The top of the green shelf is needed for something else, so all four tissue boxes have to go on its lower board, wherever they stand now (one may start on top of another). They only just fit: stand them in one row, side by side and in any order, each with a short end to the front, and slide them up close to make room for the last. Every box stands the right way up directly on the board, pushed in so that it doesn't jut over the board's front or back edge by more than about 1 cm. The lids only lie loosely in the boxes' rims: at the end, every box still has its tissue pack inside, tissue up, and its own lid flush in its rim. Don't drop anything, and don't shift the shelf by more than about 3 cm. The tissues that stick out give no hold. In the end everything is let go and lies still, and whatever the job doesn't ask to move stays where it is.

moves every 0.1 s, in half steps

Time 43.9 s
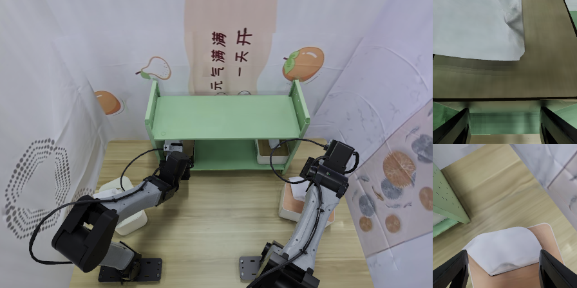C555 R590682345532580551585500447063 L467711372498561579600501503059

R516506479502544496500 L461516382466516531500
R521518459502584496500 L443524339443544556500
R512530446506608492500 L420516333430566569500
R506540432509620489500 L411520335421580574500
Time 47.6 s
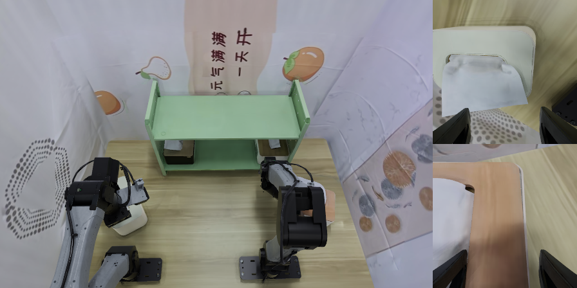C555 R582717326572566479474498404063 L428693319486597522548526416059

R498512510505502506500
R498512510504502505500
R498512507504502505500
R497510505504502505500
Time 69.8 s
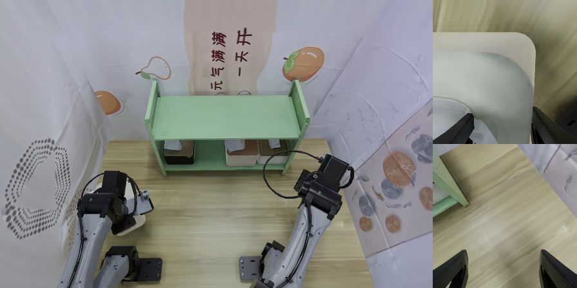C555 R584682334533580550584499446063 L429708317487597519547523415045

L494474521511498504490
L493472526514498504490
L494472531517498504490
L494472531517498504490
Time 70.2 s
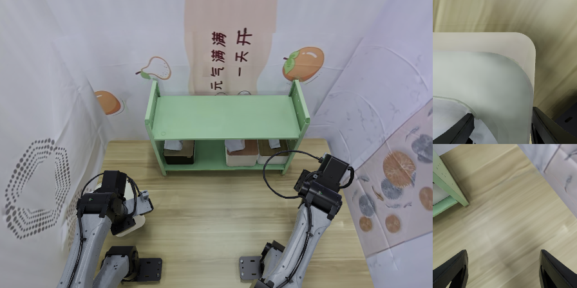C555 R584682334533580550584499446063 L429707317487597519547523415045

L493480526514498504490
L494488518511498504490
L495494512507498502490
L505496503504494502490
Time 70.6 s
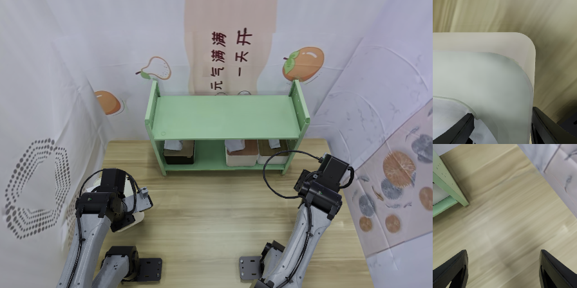C555 R584682334533580550584499446063 L429705319486596524548528417045

L516496500504492502490
L543492501508498501490
L561488501511502501490
L575486499514506498490
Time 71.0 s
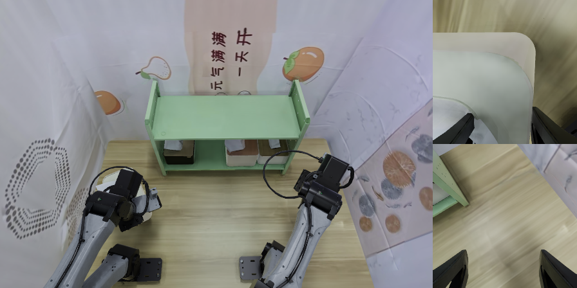C555 R584682334533580550584499446063 L437704320487595529542532415044

L578486497514506498490
L590488498509508498490
L602488500507512499490
L627488508503518503490
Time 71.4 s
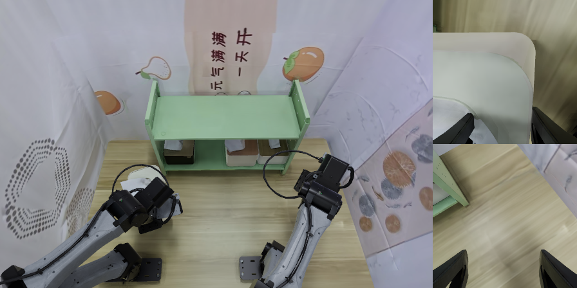C555 R584682334533580550584499446063 L456702319496594534529533410044

L645488514505524506490
L647484523505526509490
L642486527505526509490
L634480526499524508490
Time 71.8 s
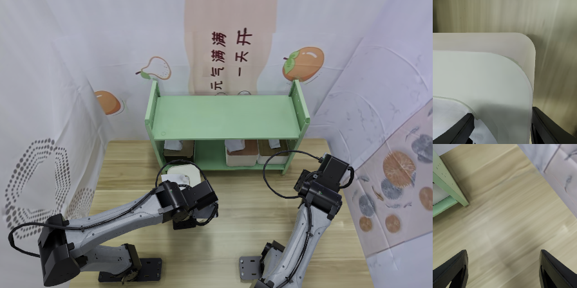C555 R584682334533580550584499446063 L484700321500595532511532406044

L629482523492524509490
L592486519495516509490
L553490510496512508490
L503498497497508513490
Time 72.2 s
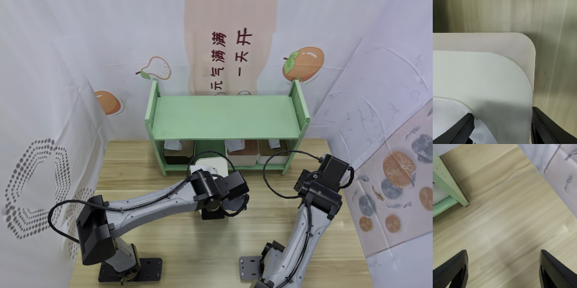C555 R584682334533580550584499446063 L503697326505595532506531405044

L479502494497506515490
L472506492497504515490
L472508492497504515490
L476506494499504514490
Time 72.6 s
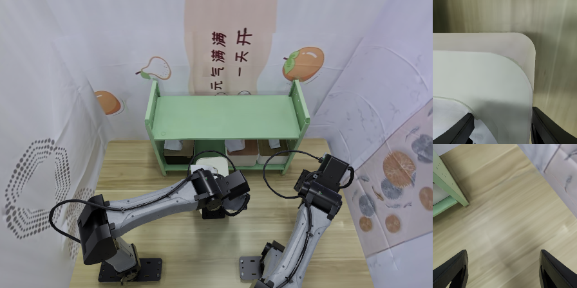C555 R584682334533580550584499446063 L503697326504595531506531405044

L476506494497504513490
L479506494497504513490
L485504497499504508490
L490504501501502507490
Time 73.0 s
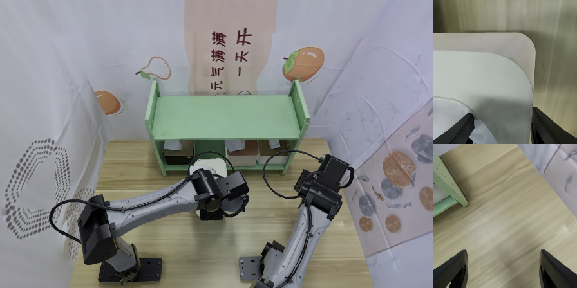C555 R584682334533580550584499446063 L501697325500596530503530405044

L494502502
L497502503
hold
hold
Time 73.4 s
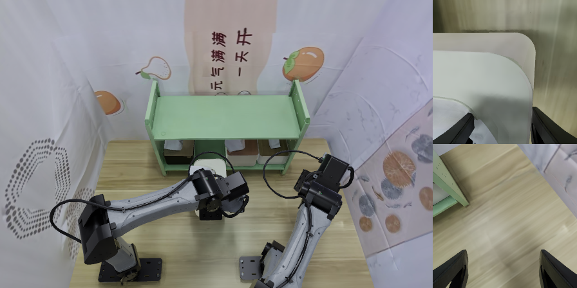C555 R584682334533580550584499446063 L500698325499595530502530405044

hold
hold
hold
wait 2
L504500517500506500490
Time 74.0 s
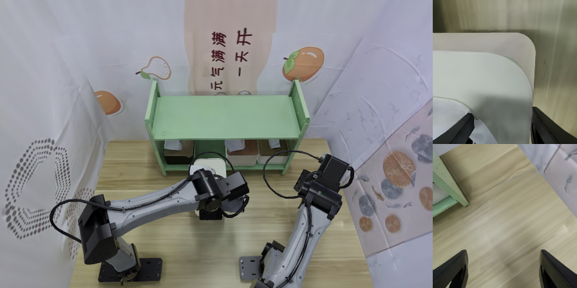C555 R584682334533580550584499446063 L500698325499595530502530405044

L508500535501512502490
L510502562501512502490
L511498585502508496490
L509496592502504493490
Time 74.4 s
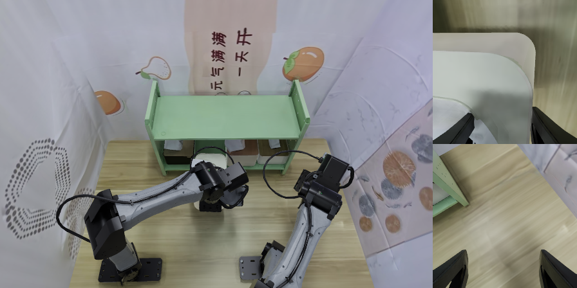C555 R584682334533580550584499446063 L499699333496595530498530405044

L510494586502504490490
L513494583501506492490
L515496584499508490490
L516498591501506489490
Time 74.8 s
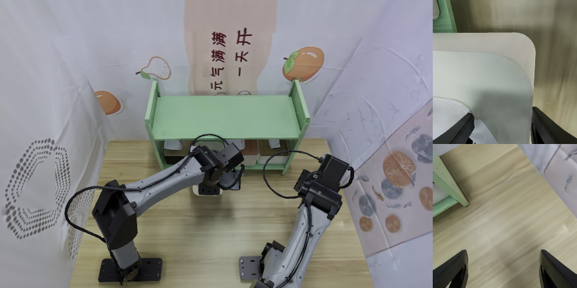C555 R584682334533580550584499446063 L498700347495595531498531405044

L516502594500504487490
L518500574501502486490
L521498553501500486490
L518500527501500486490
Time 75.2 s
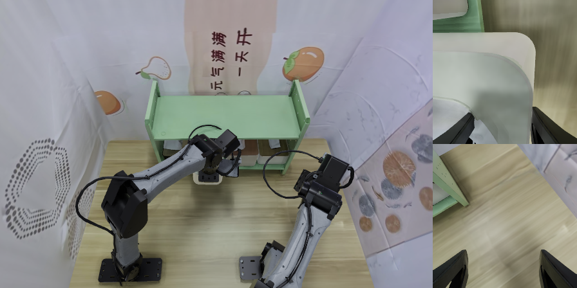C555 R584682334533580550584499446063 L498702357495595531499531405044

L516504516498500488490
L515502511498500488490
L515502511498500488490
L513502510498500488490
L515502508498500488490
L515502508498500488490
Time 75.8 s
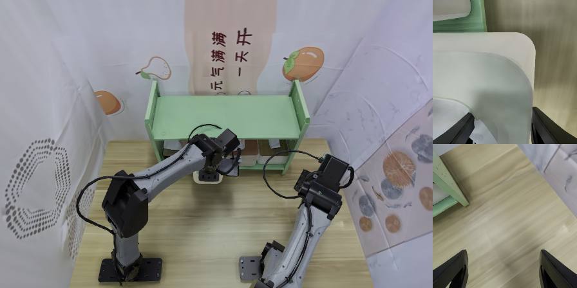C555 R584682334533580550584499446063 L498702358495595532499532405044

L515502508498500488490
L514502507499500490490
L511502504499500493490
L510500499
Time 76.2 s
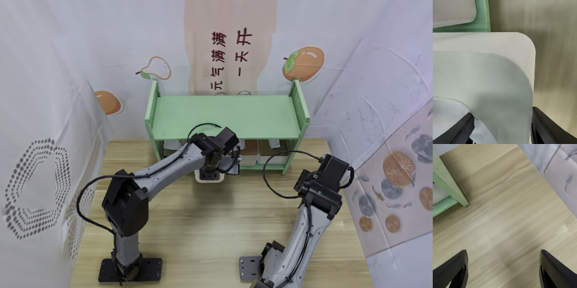C555 R584682334533580550584499446063 L499703359498595531500531405044

L506500498
hold
hold
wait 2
L502500499499500498518
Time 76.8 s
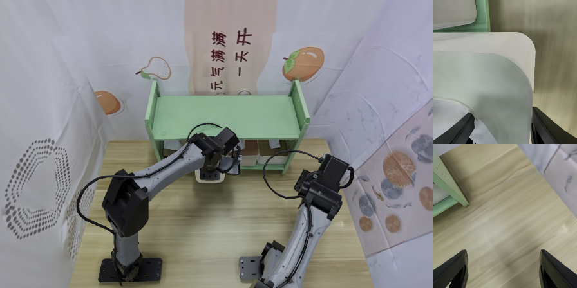C555 R584682334533580550584499446063 L499703359498595531500531405045

L502500499499500498518
L502500499499500498517
L493504488494500502500
L486510483492502506500
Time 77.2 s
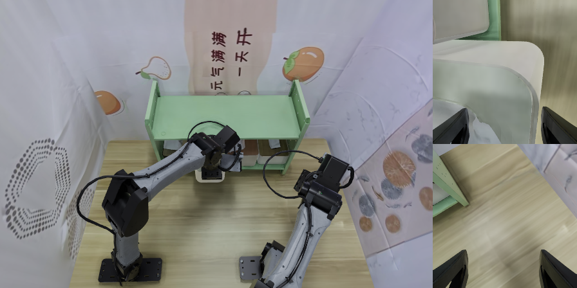C555 R584682334533580550584499446063 L501701361502594534501534406061

L486510483492502506500
L487492500509496505500
L489476517527492504500
L491468523543492501500
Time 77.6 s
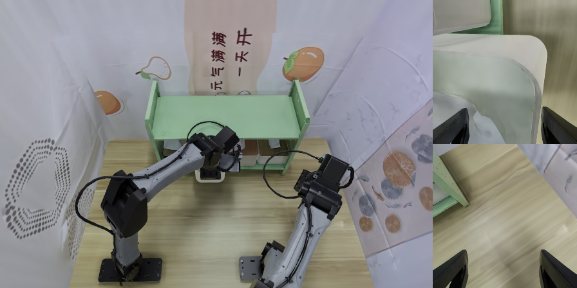C555 R584682334533580550584499446063 L499701362499592538501538408061

L496462524554492496500
L503466529557494496500
L507470536556494495500
L510474549555494493500
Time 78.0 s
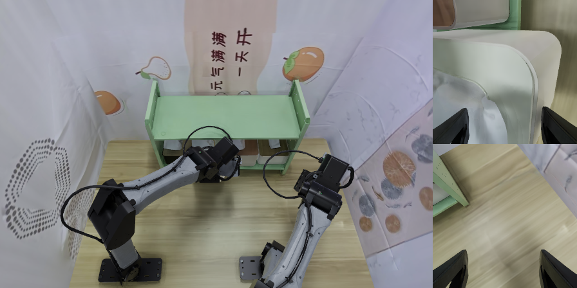C555 R584682334533580550584499446063 L499699361499583556500556417061

L512474561556496495500
L512474576551500496500
L511474588547502497500
L500486581531498497500
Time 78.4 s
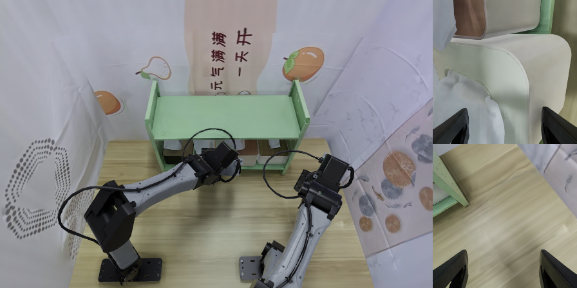C555 R584682334533580550584499446063 L501698368502571570499570429062

L486500574518492500500
L487508553510492502500
L494510534507494502500
L501502523507496502500
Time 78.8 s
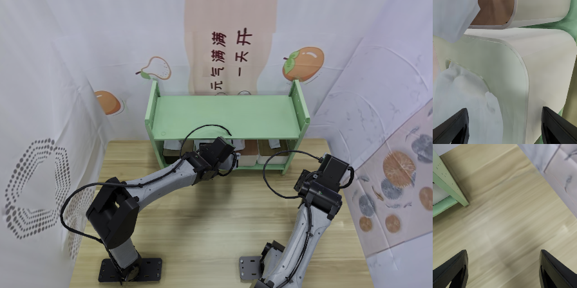C555 R584682334533580550584499446063 L499698373500569572500572431062

L502498522507496499500
L502498522507496499500
L502498522507496499500
L503498519507496499500
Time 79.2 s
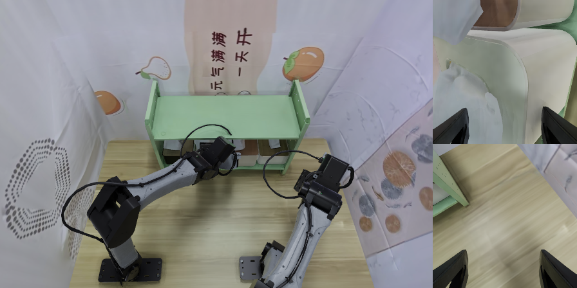C555 R584682334533580550584499446063 L499699374500568573500573432062

L500498516506496498500
L501498510
L500496506
hold
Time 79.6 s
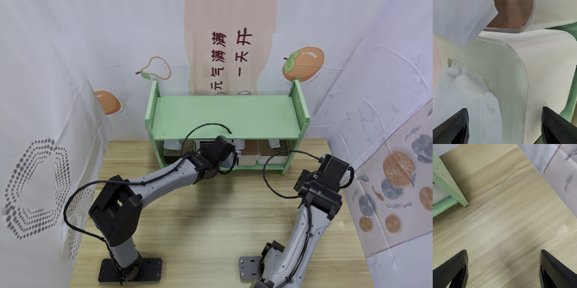C555 R584682334533580550584499446063 L499698376499567574501575433062

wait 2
L492496478498496501500
L484494456497492503500
L482490413497490503507
L481486375497490503507
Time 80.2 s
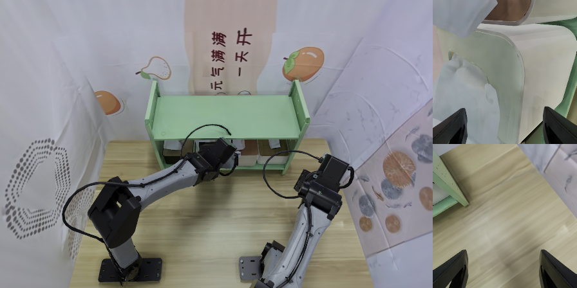C555 R584682334533580550584499446063 L498697372496565575503576435066

L483492365494494502520
L479502382494492502516
L472514395493492504522
L467520395492492506514
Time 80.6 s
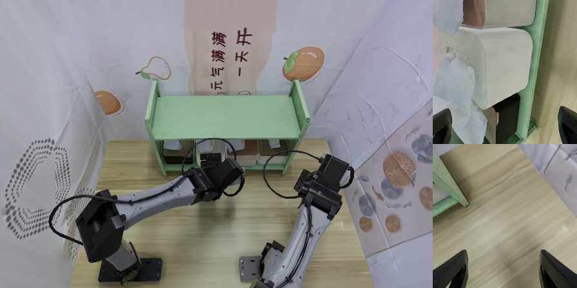C555 R584682334533580550584499446063 L500695356497565576505576435093

L479516403492500506508
L490508414494508505500
L486508443494506505500
L479512463494502508500
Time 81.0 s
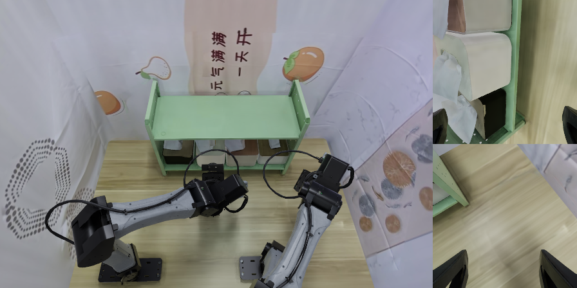C555 R584682334533580550584499446063 L502694346500565576504576435097

L475512474494500508500
L475512477494500508500
L476512478494500508500
L476512478495500507500
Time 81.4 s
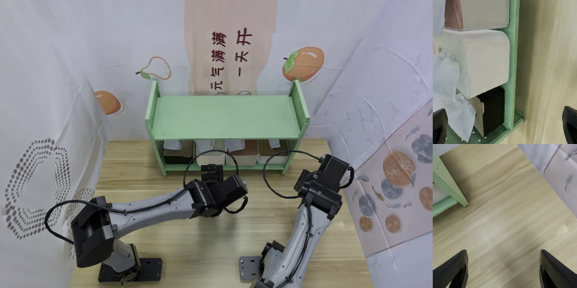C555 R584682334533580550584499446063 L501695346499566575503575434097

L480510480495502507500
L486506486
L494502492
L497502497
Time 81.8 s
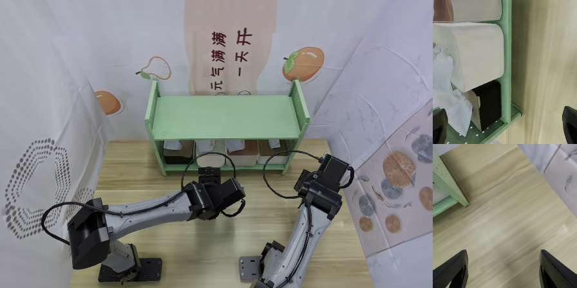C555 R584682334533580550584499446063 L499695344498567575501575433097

L502504499
hold
hold
hold
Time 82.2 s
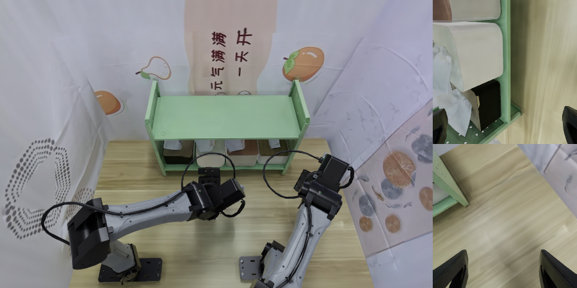C555 R584682334533580550584499446063 L499696343498567574501574433097

hold
hold
hold
hold
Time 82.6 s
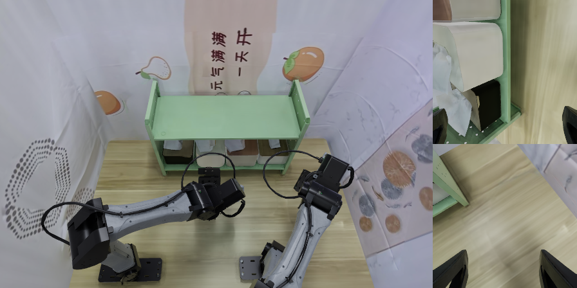C555 R584682334533580550584499446063 L499696343498567574501574433097

hold
hold
hold
hold
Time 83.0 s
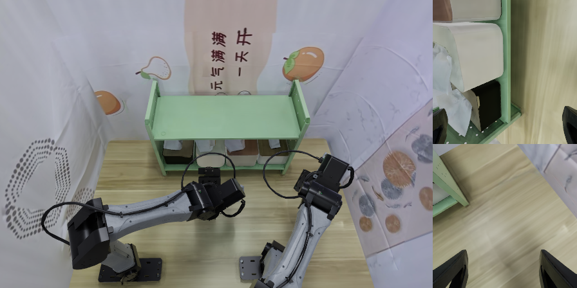C555 R584682334533580550584499446063 L499695344498567574501575433097

done
